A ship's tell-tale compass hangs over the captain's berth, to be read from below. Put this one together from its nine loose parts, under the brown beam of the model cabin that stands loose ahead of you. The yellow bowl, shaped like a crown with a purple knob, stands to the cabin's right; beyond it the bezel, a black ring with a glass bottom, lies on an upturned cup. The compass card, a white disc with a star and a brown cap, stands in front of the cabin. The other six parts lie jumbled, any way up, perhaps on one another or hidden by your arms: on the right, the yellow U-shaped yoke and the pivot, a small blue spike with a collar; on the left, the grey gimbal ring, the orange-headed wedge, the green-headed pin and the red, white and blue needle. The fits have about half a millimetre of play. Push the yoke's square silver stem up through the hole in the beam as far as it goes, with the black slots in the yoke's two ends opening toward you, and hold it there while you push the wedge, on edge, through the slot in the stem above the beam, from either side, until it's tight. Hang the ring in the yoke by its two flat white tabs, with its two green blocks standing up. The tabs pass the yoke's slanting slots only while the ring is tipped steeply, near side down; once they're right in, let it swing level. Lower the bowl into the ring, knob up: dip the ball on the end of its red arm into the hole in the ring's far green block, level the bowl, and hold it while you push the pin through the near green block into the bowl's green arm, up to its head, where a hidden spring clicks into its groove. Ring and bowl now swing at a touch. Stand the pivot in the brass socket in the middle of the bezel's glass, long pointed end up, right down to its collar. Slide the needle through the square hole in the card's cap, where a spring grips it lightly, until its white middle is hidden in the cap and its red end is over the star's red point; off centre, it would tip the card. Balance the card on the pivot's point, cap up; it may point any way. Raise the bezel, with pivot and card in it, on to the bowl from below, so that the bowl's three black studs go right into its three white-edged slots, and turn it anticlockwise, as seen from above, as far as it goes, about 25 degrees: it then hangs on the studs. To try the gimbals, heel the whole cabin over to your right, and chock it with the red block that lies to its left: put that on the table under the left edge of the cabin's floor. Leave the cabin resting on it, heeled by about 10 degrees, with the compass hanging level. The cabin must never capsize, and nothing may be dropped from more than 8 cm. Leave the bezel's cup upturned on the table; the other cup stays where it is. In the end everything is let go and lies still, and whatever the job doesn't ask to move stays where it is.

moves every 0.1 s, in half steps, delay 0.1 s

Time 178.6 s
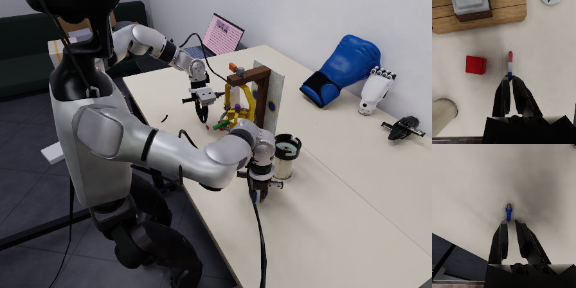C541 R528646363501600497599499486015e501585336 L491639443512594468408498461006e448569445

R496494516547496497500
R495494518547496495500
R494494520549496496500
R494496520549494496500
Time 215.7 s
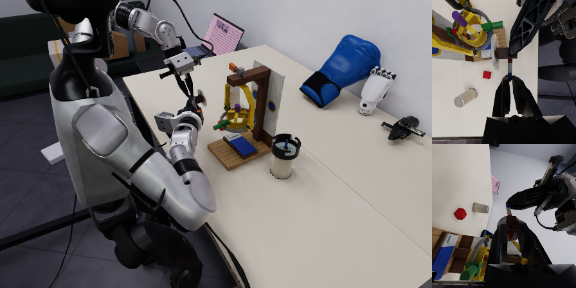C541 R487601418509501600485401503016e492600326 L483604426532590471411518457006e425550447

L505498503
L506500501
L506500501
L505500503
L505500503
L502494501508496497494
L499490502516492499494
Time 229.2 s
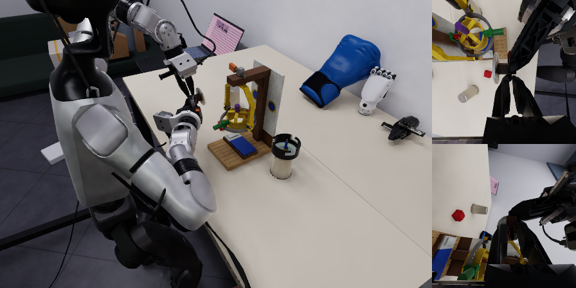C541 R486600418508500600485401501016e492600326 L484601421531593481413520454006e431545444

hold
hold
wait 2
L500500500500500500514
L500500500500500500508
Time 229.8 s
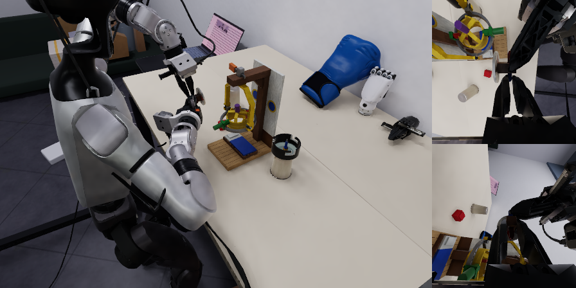C541 R486601418508501600485401502016e492600326 L484601421531593481413520454009e431545444

hold
R496498500
R496498500
R496498500
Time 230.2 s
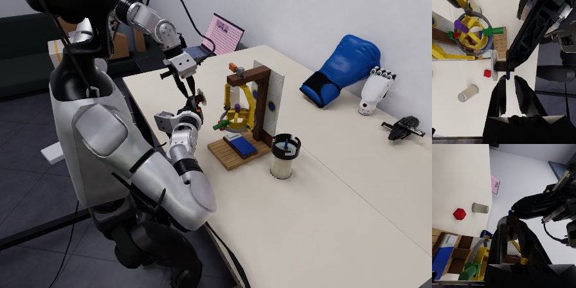C541 R487601418509501600485401502016e491600326 L484601422531593481413520454014e430545444

hold
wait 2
R513494475499504511490 L494502512
R528488449498508521490 L488504523
R536482433501508530490 L485506530
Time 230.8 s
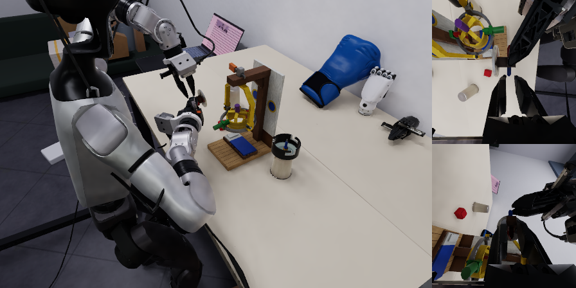C541 R488601415510502599487401504016e491598323 L484601423532593481414520454014e429546444

R535474435503508533490 L481508533
R539476437504508536490 L479510536
R532478451504506531490 L480510530
R535480453503506533490 L487510516
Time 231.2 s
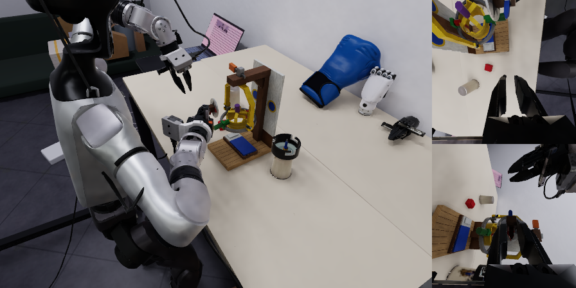C541 R497599402517506598507400505016e488585311 L481601430533592481414522454014e423548446

R540480448501508537490 L493510505
R537486458501510530490 L496510500
R541486460503510533490e481452484 L496508500
R548486455503512538490 L496508500
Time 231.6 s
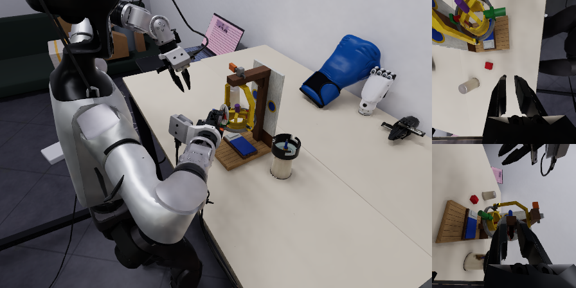C541 R502597394520510597526404505016e485573306 L480601430533592481414522454014e422549446

R561488446501516543490 L496508500
R563480451502516544490 L497506501
R562486458501516546490 L498504499
R563490460501516546490
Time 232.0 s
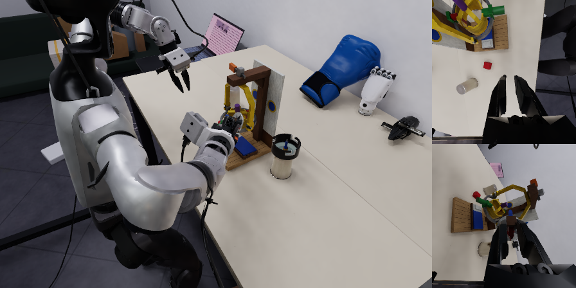C541 R511597386524517595547412504016e482566305 L480602431532593481414520454014e422549446

R563492465501516546490
R566492468500518545490
R566492476498518544490
R566494480498518544490
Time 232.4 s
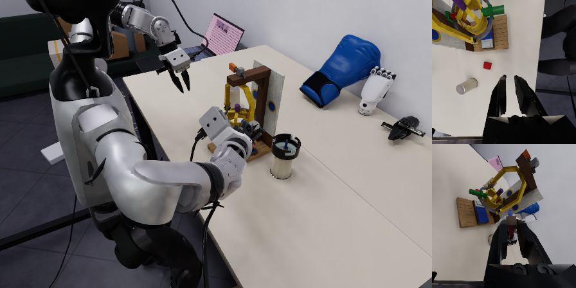C541 R521597380526527593572431501016e483565305 L480602431532593481414520454014e422549446

R565496486501518543490
R565498491501520543490
R564500497498520544490
R564500501498520544490
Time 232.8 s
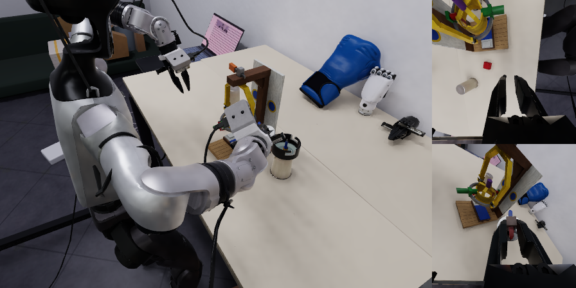C541 R530598380526536590587451494016e486569307 L480602430532593481414520454014e422549446

R562502507498518544490
R561506509497518546490
R560508515497518546490
R561514518496520547490
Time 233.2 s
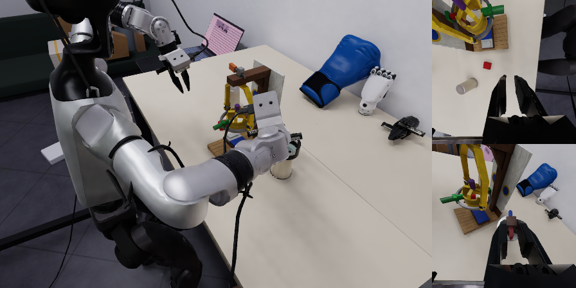C541 R539600384523544587596475488016e492575313 L480602430532593481414520454014e422549446

R553514523497518541490
R544512520496516534490
R535508516498514526490
R530502511499510520490
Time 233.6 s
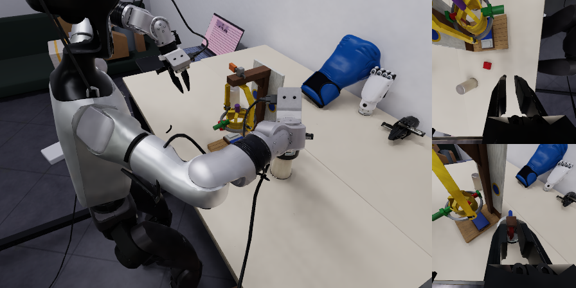C541 R545603389520550584598494481016e498577322 L480602430532593481414520454014e422549446

R520496506501508512490
R515498501502506505490
R509500500
R510502503
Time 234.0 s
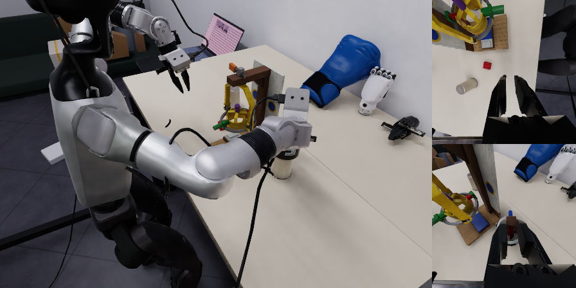C541 R548605390519553583597502477016e500578326 L480602430532593481414520454014e422549446

R507502504
R509502505504500500490
R509500505
R508496502
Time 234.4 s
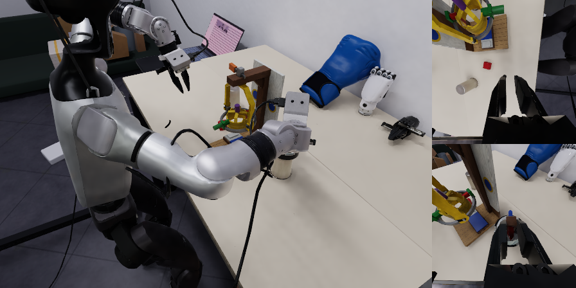C541 R548608390519553583597502476016e500579327 L480602430532593481414520454014e422549446

R505488503
R504488502
R504488502
R504486502
R504486502
R504488502
R504488502
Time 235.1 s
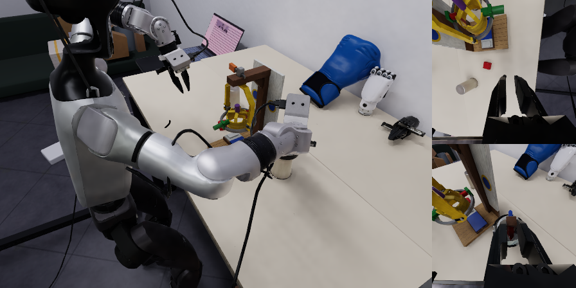C541 R549608390519553583597502476016e501580327 L480602430532593481414520454014e422549446

R504490502
R502494501
hold
hold
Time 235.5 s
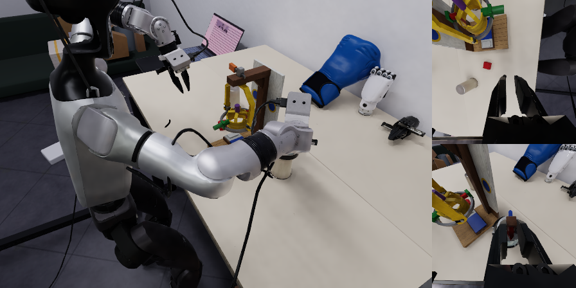C541 R549607391519552583597502476016e500580327 L480602430532593481414520454014e422549446

hold
R496504500
R492508503501500498490
R492510503
R496510500
R498510499
R498512499
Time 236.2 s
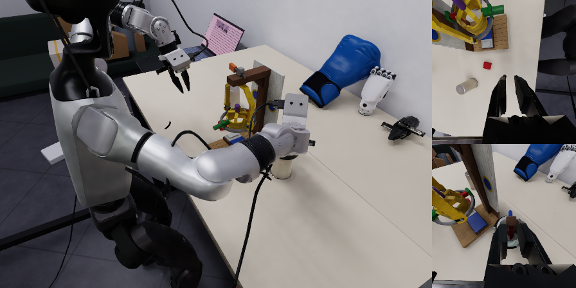C541 R548609391520552583597501477016e500580327 L480602430532593481414520454014e422549446

R498514499
R497516501
R500520500
R501520498
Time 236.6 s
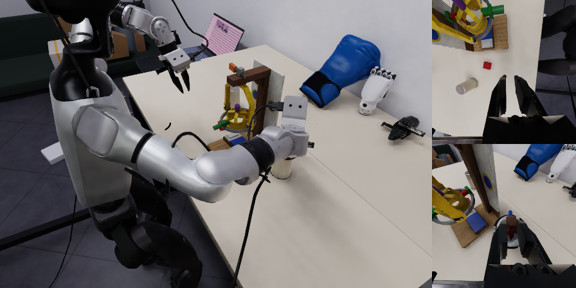C541 R548610391519551584597501477016e500581327 L480602430532593481414520454014e422549446

R501522498
R499522497
R499518497
R499512497
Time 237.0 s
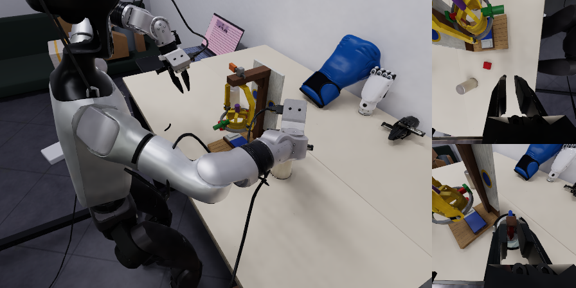C541 R548612391520551584597501477016e500582327 L480602430532593481414520454014e422549446

R499510497
R496510498
R496510498
R496510498
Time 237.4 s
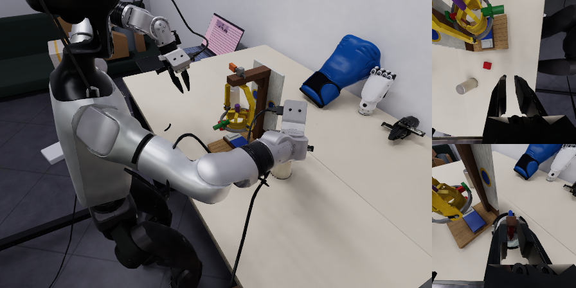C541 R548613391520551584597501476016e500583327 L480602430532593481414520454014e422549446

R497506501
R497504501
hold
hold
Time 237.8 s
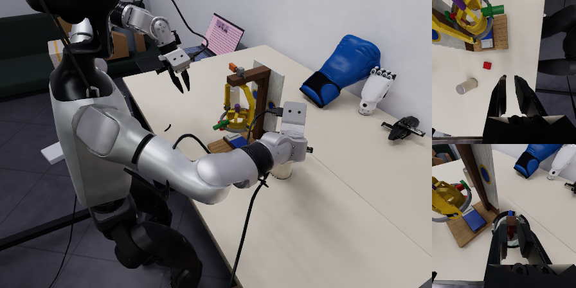C541 R548614391520551584597501476016e500583327 L480602430532593481414520454014e422549446

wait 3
R500500500500500500520 L512502495489494490515
R500500500500500500520 L522502487480488478515
R500500500500500500515 L531500480473484470509
L534496477472484468500
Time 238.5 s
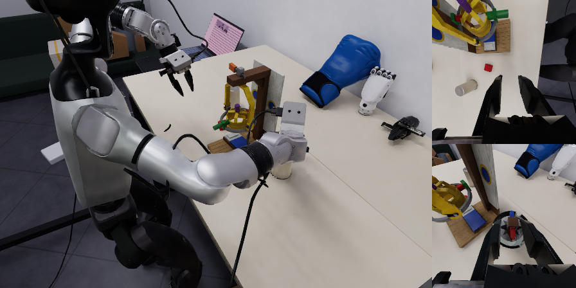C541 R548614391520551584597501477034e500583327 L482603429541588475419523447028e421551447

R497484489 L535496475471484469500
R495466479 L535494475471484469500
R494454472 L535494475472482468500
R491450473 L534494477472482468500
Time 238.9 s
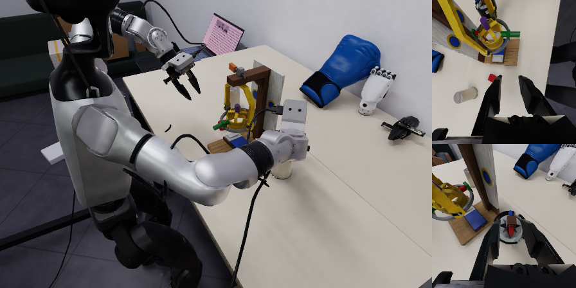C541 R548610388520552583597501476034e498581323 L488604426559574467429527435029e419554448

R473476477509512496540 L533496479469482468500
R458502481516524490540 L533494479469482468500
R449514490522530487533 L533492479469482468500
R456498502527530482515 L533492479472482468500
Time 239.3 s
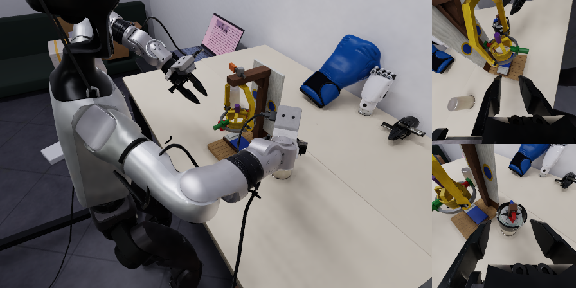C541 R543612382529550582594500466072e494580316 L493604423573558464441527424029e419557449

R470496502528532481505 L533492479472482468500
R478500500528532481500 L534490482472482468500
R487504500526534480500 L534488482473482466500
R490508502524534479500 L535488484473482466500
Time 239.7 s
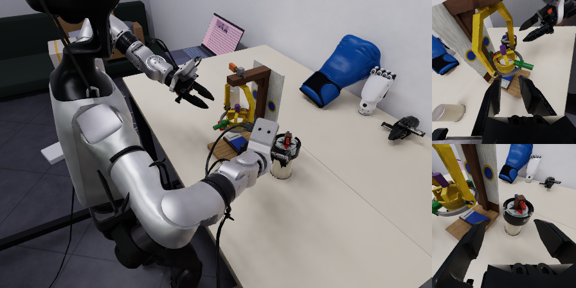C541 R536615381552532579584499445081e486586309 L500606418586536465456520413029e425563451

R498512504522534480500 L532488485473482466500
R501520503521534481500 L533484488473480464500e531562500
R507524504518534482500 L532480490474480462500e530566498
R513526500513532484500 L531476491478482464500
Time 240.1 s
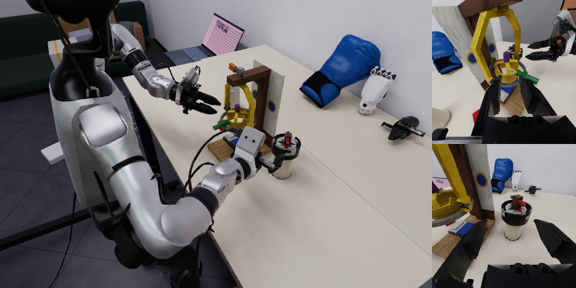C541 R537618383571515569570501428081e482596311 L505608415595516472470511405029e432572451

R512520499509522487500 L526472493485488472500
R511516501505516489500 L512478499493494483500
R509512505505512491500 L504484502497498492500
R508514506504512493500 L500488500
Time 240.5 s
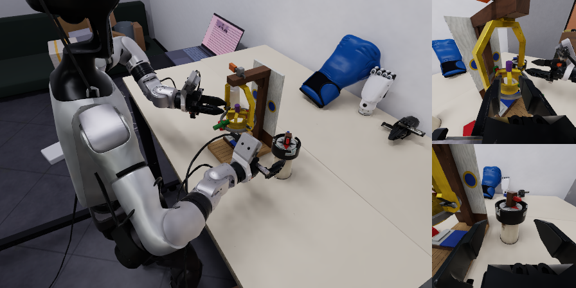C541 R539620383579507561561502421081e480604316 L508606415597504476476508403029e435579450

R508512506504510493500 L499490497
R508512506504510493500 L499490497
R506510505504508493500 L499490497
R502508505502504496500 L499492497
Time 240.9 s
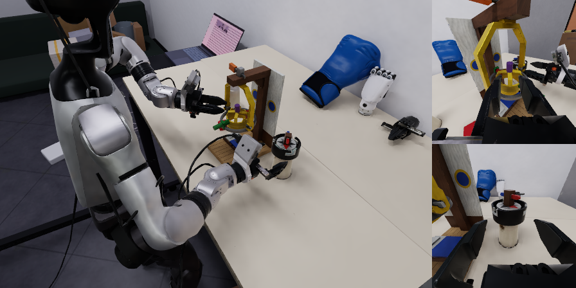C541 R541622384584502554554504416081e480608320 L508605414597503476476508403029e435579450

R498504504 L500494500
R495502504 L500496500
R493502505
R493502505
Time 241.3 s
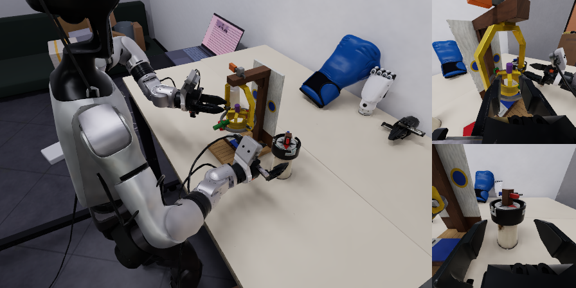C541 R542622384585501553553504415081e479609321 L508605415597502476476507403029e435579450

R493502505
R495502504
R496502503
hold
hold
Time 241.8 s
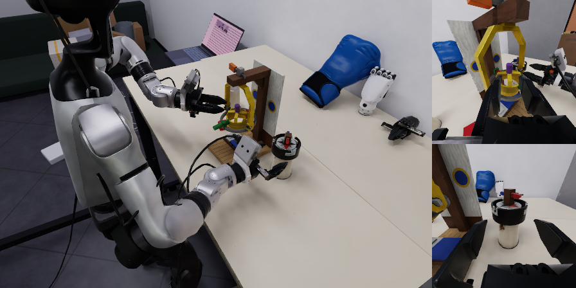C541 R541622385584501554554503416081e480609322 L508604415597502476476508403029e436579450

hold
R515502510 L516498495
R532502521496500503500 L532498490
R542502524 L543500491
R542504519 L545500496
R532504512 L539500498
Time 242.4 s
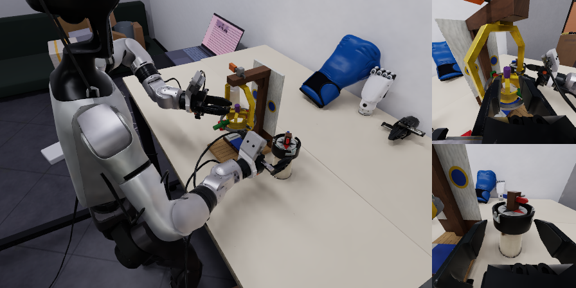C541 R546622389584501555555502416081e482609326 L512604412597502475475507403029e439580449

R523502507 L534498499
R514500503 L521496502
R509498500 L513496502
R507496499 L506496501
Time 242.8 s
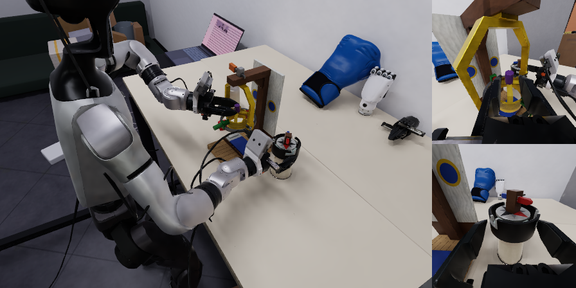C541 R549623390584503554554501416081e484609329 L517605412597502476476507403029e442580447

R504496500 L507496499
R504496500502502501460 L507496499501500498471
R504496500502502501460 L506496501501500498471
R504496502502500501460 L504496502501500498484
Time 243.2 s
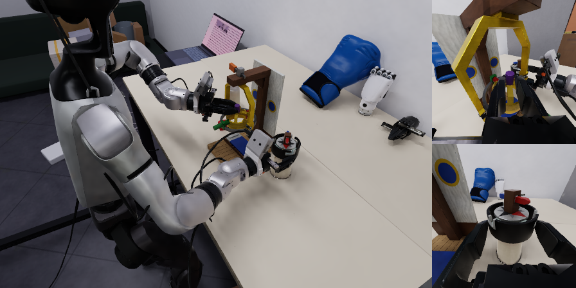C541 R549623390584503554554502416074e484609329 L517605412597502476476508403014e443580447

R502496501502500501460 L503496499501500498486
R503496499501500498460 L503496499501500498486
L502496501501500498486
hold
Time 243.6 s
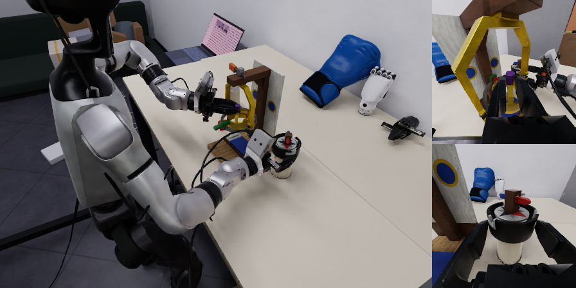C541 R549623390584503554554502416074e484609329 L517605412597502476476508403014e443580447

hold
R500488500 L502498501495500504490
R500480500 L502498501494500508490
R499474502 L502500501493500510490
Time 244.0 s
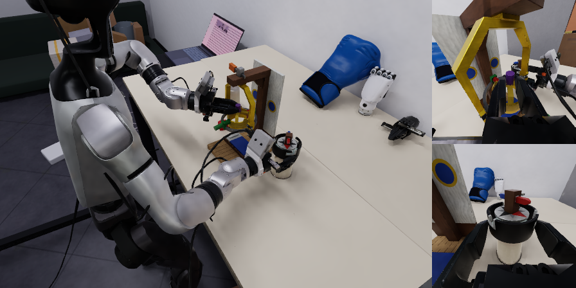C541 R549623390584503554554502416074e484609329 L518605412597503476475507403014e443580447

R499478502 L502500501496500507490
R499480502 L502500501497500505490
R500478500 L501500503496500507490
R500476500 L501498503495500509490
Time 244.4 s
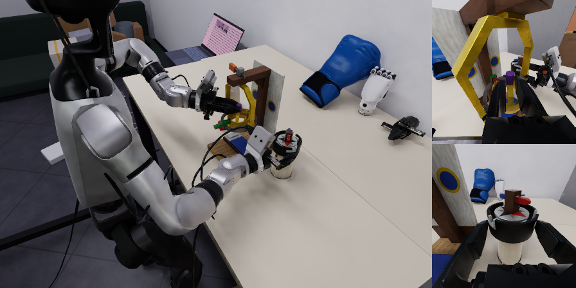C541 R549620390584504554554502416074e485608327 L518605412597507476475504403014e443579447

R500474500 L501498503495500509490
R501480503 L499500502497500505490
R502486501
R502490501
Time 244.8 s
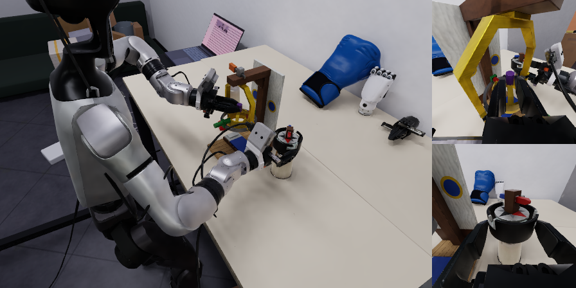C541 R549618390584504554554502416074e485607326 L518605412596510476475501403014e443577448

R500490500
R500490500
R500490500
R503494499
R503496499
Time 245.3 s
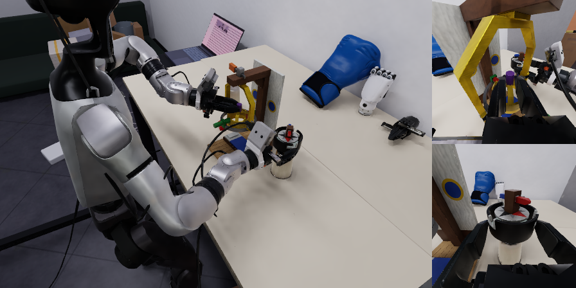C541 R549617390584503554554503416074e485607326 L518605412596510475475501403014e443577448

hold
hold
hold
R476498481500490500490
R455496461499482502490
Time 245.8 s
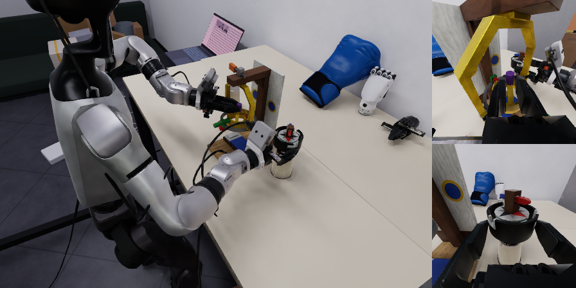C541 R549617389583503555555501416074e485605324 L518605412596510476475501403014e443577448

R446494461501478503490
R437492474504472502490
R430496475503468499490
R436500476502472501490
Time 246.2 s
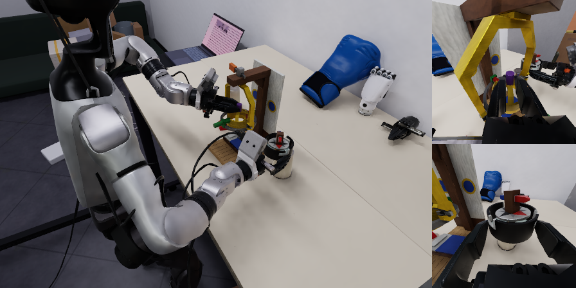C541 R540617382576505565565501424074e481602315 L518605412596510476475501403014e443577448

R433504486502468501490
R427512490502464501490
R444514491502472501490
R444522505502470501490
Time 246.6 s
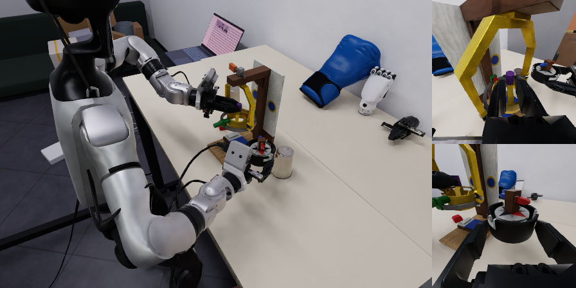C541 R528618379562505579579501438074e477598308 L518605412596510476475501403014e443577448

R439536514497466501490
R450538510496474503490
R452542520495476504490
R453546526495476504490
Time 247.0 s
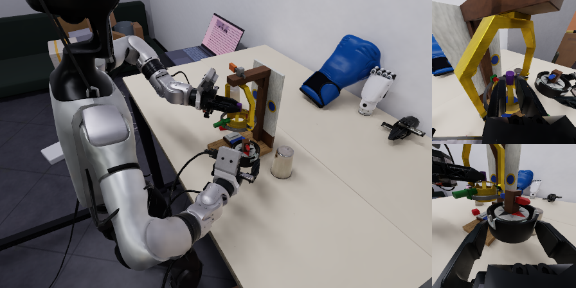C541 R519622382546504589589500454074e475599308 L518605412596510476475501403014e443577448

R452550532495472504490
R469534516496484503490
R477530515498488504490
R480528517498490504490
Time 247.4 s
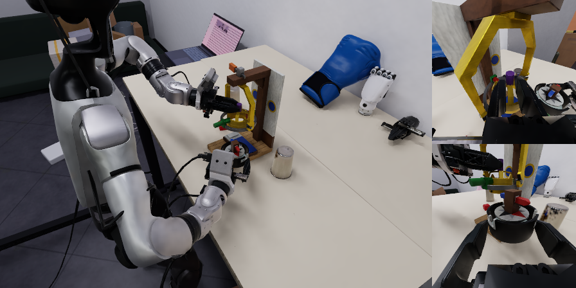C541 R514626387534505594594499466074e475602311 L518605412596510476475501403014e443577448

R480532521498490504490
R481528515496490503490
R483526511498492504490
R484522510497494505490
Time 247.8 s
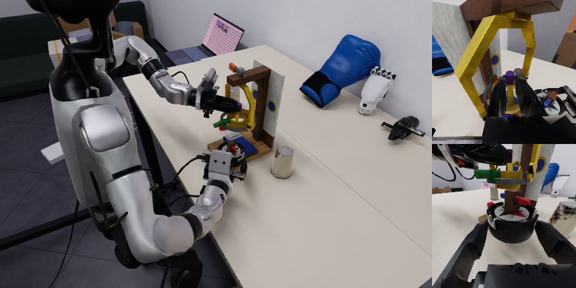C541 R512629390529505596596499471074e476604313 L518605412596510476475501403014e443577448

R486520511497494505490
R486520511498494504490
R485522512498494504490
R486520506498496504490
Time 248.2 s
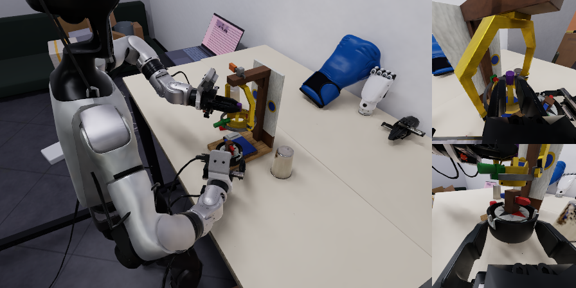C541 R510632393525506597597499475074e476606315 L518605412596510476475501403014e443577448

R489514503
R491510500
R491508500
R491508500
